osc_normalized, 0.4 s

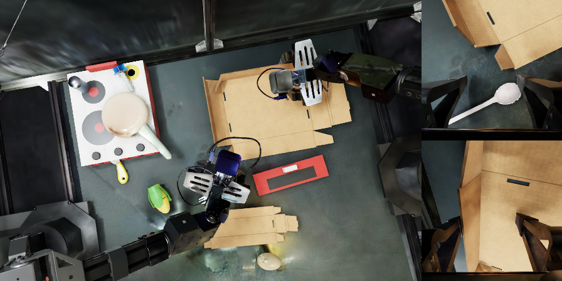R 316 -184 24, 25 28 -92, -96 -7 -28, 62. L 117 27 25, 51 -23 -83, -44 -90 -2, 64. Camera 131 54 767, 7 -2 -100, -19 -98 0

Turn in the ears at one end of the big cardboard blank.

[0.000, 0.000, 0.000, 0.000, 0.000, 0.000, -0.98, -0.001, -0.003, -0.065, 0.000, 0.000, 0.000, -1.00]
